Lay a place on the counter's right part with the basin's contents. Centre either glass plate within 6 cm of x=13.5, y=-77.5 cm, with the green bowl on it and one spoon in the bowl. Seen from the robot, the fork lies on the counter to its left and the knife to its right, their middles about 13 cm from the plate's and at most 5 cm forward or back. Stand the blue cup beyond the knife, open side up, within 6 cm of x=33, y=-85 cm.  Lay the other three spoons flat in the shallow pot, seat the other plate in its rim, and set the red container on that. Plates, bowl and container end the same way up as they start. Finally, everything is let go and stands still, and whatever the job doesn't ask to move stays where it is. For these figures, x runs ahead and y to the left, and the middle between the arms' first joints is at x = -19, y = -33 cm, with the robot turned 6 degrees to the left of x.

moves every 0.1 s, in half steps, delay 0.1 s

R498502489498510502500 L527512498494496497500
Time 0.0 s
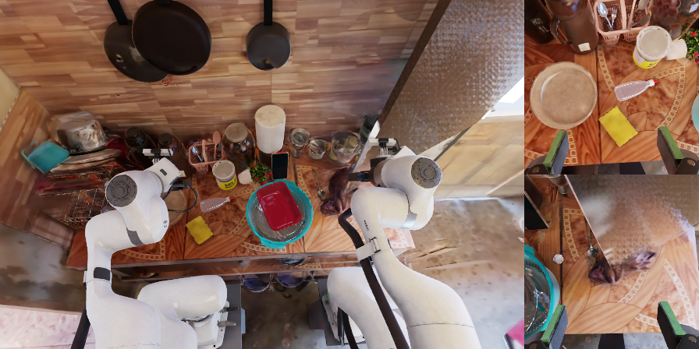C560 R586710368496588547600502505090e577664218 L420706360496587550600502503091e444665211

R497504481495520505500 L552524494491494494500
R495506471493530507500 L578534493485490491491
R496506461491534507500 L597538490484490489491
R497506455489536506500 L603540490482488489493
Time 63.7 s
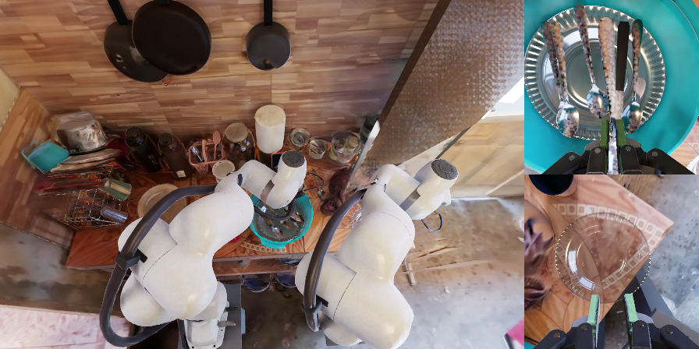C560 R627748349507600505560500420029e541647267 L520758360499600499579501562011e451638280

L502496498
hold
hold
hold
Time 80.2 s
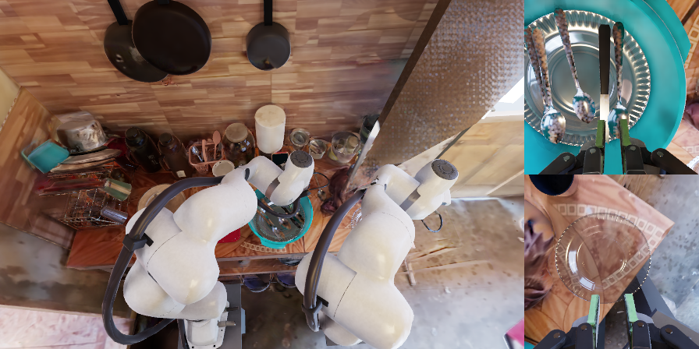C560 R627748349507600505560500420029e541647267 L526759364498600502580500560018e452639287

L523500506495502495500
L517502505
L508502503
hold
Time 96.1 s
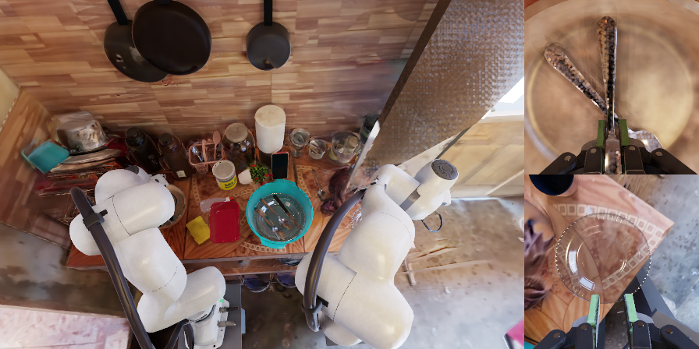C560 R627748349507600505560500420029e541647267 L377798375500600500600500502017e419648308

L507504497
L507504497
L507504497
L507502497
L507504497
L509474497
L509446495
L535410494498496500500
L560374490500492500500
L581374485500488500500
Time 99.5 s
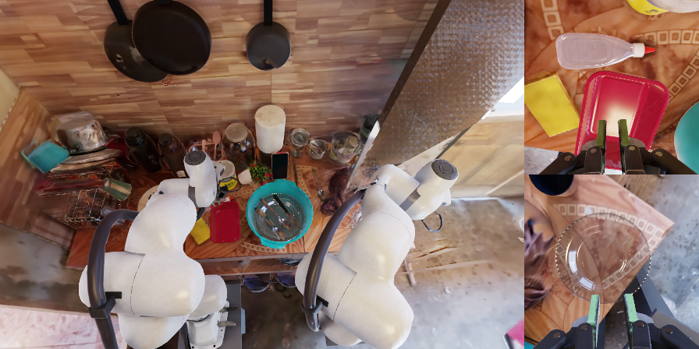C560 R627748349507600505560500420029e541647267 L448767369502600499594499533017e443637271

L568462471501480504500
L580460470501478504500
L561464475501482504500
L564464478501482504500
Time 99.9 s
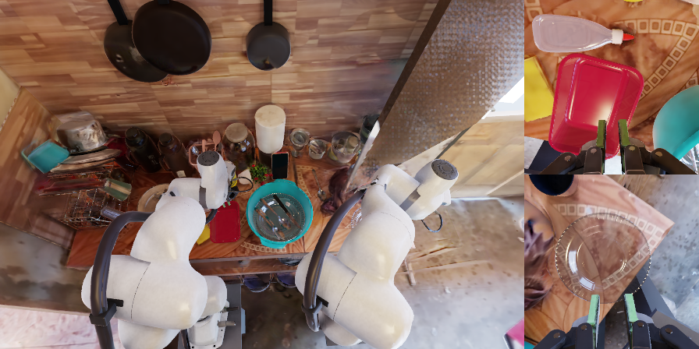C560 R627748349507600505560500420029e541647267 L459765367501600499592499539017e445637267

L568466481501480504500
L580468479501478504500
L562470482501482504500
L566474482501480504500
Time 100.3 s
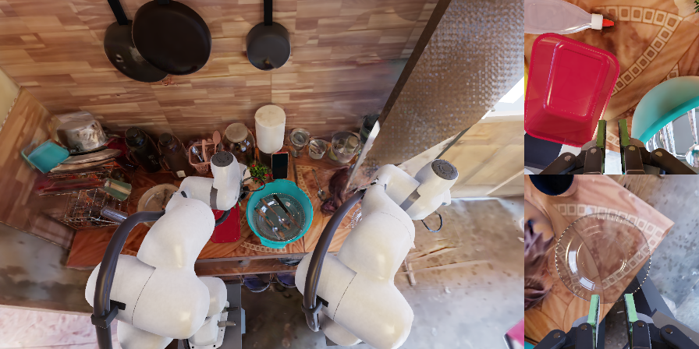C560 R627748349507600505560500420029e541647267 L470764365501600499590499544017e446637266

L568476483501478504500
L582480481499476504500
L563482484500480502500
L567486485500480502500
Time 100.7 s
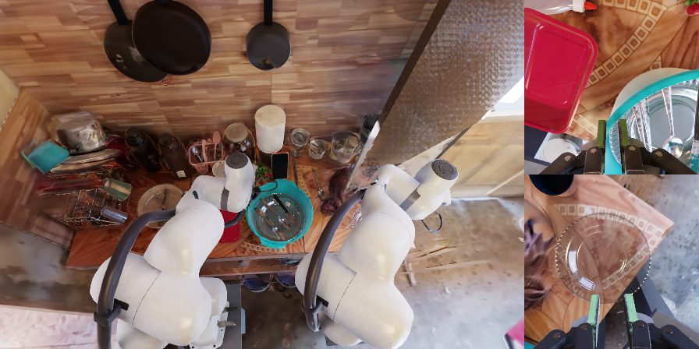C560 R627748349507600505560500420029e541647267 L481762364501600500586499550017e448638265

L571490487500478502500
L585492486499476504500
L567492489499482504500
L568492491499482504500
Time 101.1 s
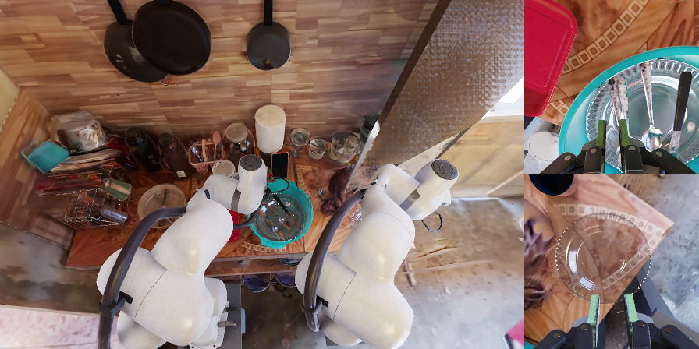C560 R627748349507600505560500420029e541647267 L492763361501600500583499556017e449638267

L562492494499480504500
L561492496501480504500
L556492495501482504500
L541490499503486505500
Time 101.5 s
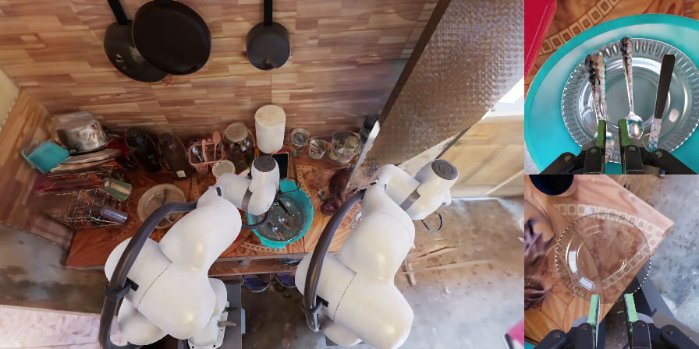C560 R627748349507600505560500420029e541647267 L503763360502600499579499562017e450638271

L530490501503488507500
L524490504505488507500
L519490505505490507500
L515490505505490507500
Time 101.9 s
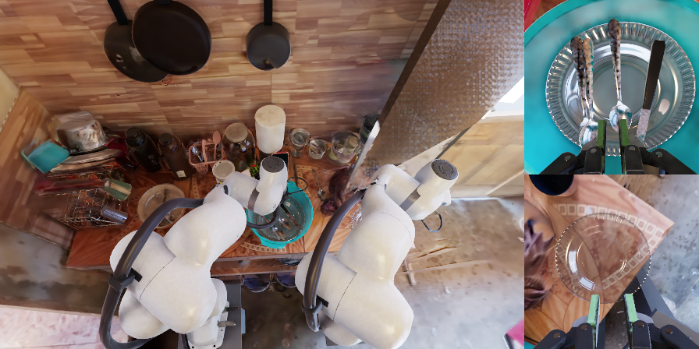C560 R627748349507600505560500420029e541647267 L509763359503600498576499565017e451638274

L513490506505490507500
L511490506505490507500
L511490506505492507500
L505490507505492507500
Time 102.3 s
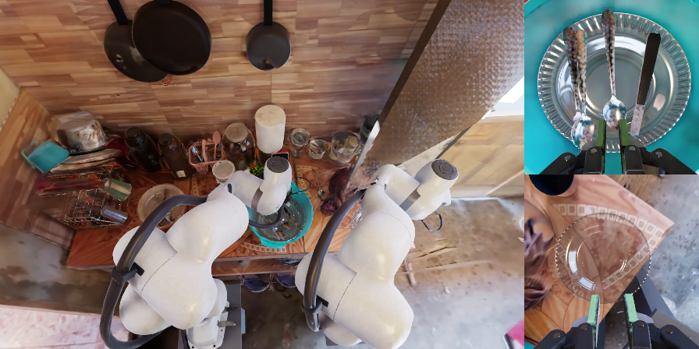C560 R627748349507600505560500420029e541647267 L512764358503600498575500566017e451638275

L501488506505494507500
L495488507505494507500
L493488507507494507500
L491488507507494507500
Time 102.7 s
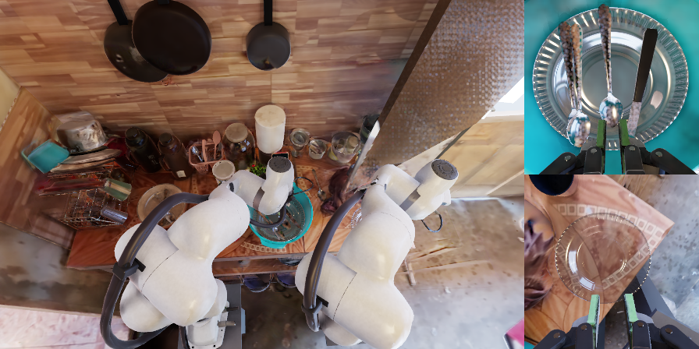C560 R627748349507600505560500420029e541647267 L514764358503600497574500567017e451638277

L491488507507494507500
L491488507505496505500
L489488506505496505500
L489490504
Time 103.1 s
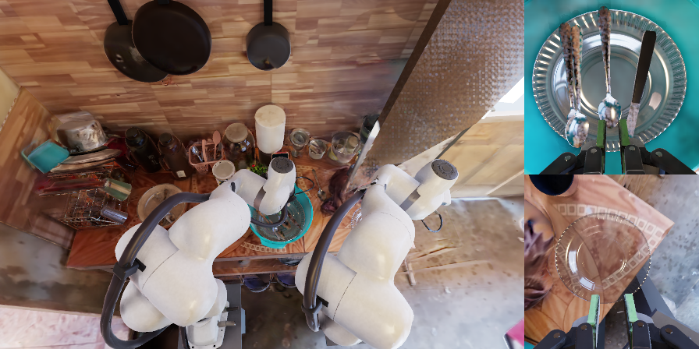C560 R627748349507600505560500420029e541647267 L514763359501600499573500568017e452638276

L490492500
L492496497
L493498495
L495502495
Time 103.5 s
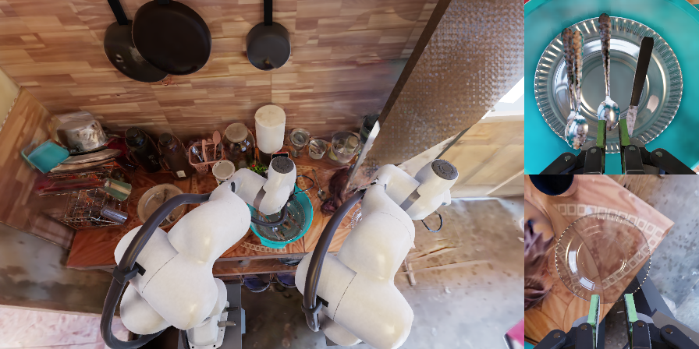C560 R627748349507600505560500420029e541647267 L514762360500600501572499569017e452638275

L495504495
L497504495
L498504498
hold
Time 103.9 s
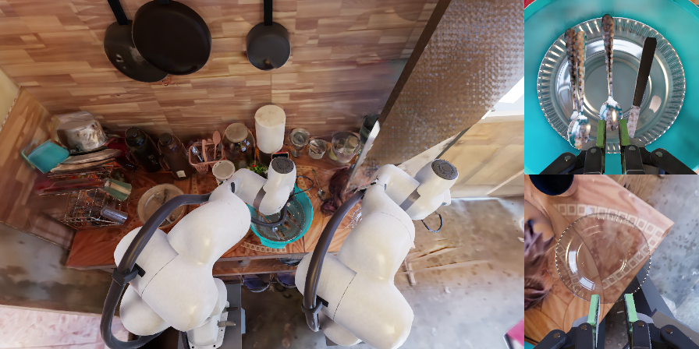C560 R627748349507600505560500420029e541647267 L513762359500600500572500569017e452638275

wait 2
L495526505
L490552513
L487574518
L493584521
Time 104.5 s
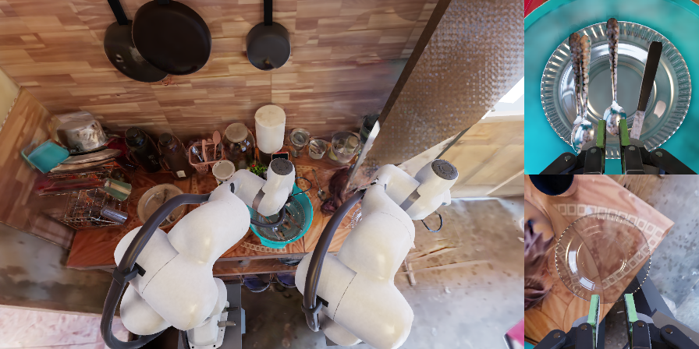C560 R627748349507600505560500420029e541647267 L510765359498600501573501569017e452638276

L501582518497502493500
L510574514497502493500
L515562510497500493500
L517552509497500493500
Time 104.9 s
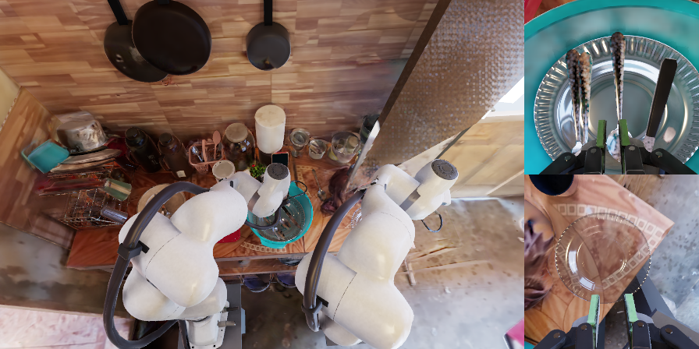C560 R627748349507600505560500420029e541647267 L508774361497600501573501568017e451639285

L517540507499500494500
L517534507
L515532509
L513532508
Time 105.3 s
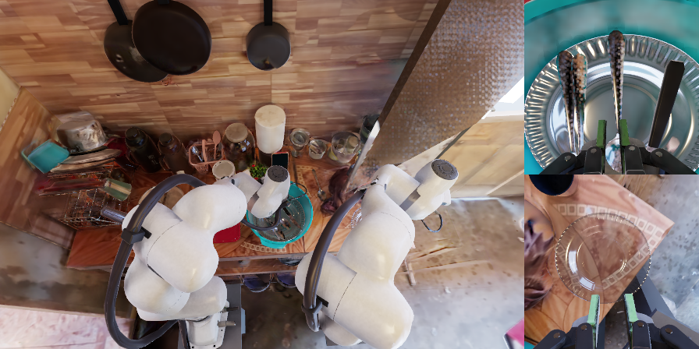C560 R627748349507600505560500420029e541647267 L508779361498600500573501568017e450640291

L511534508
L511534506
L511532506
L511526506
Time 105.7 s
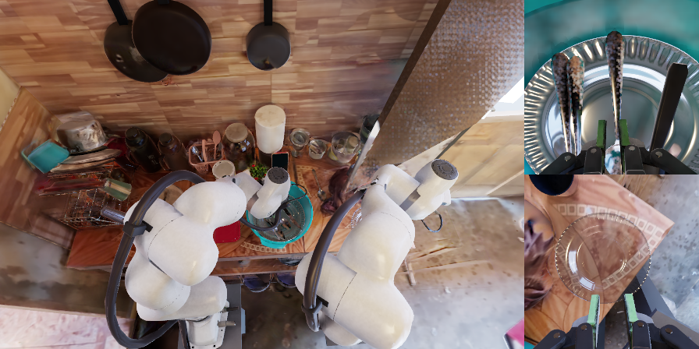C560 R627748349507600505560500420029e541647267 L508781362498600501573501568017e450641293

L510524504
L510522502
L510522502
L510522502497498495500
L510522502497498495500
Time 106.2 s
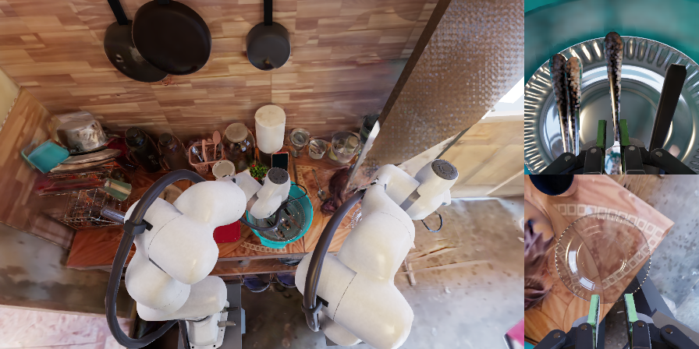C560 R627748349507600505560500420029e541647267 L509782362498600501573501568017e450641294

L510520502
L510512502
L510502504
L507494505
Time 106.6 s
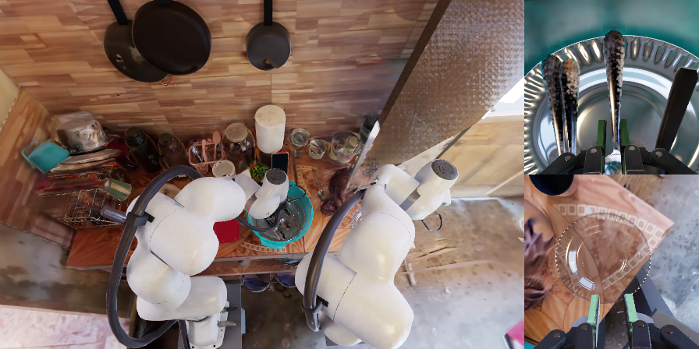C560 R627748349507600505560500420029e541647267 L509786362500600499573501569017e449642298

L505488505
L501490504
L498492502
L494494499
